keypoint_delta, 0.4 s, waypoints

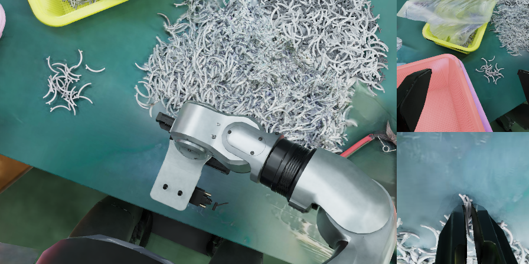R -15 730 12, -8 98 -15, -90 -1 43, 5. L -332 484 111, 61 59 52, 66 -2 -75, 82. Camera 743, 0 100 6, 100 0 0

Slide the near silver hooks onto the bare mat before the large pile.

R449500470502500501510500492
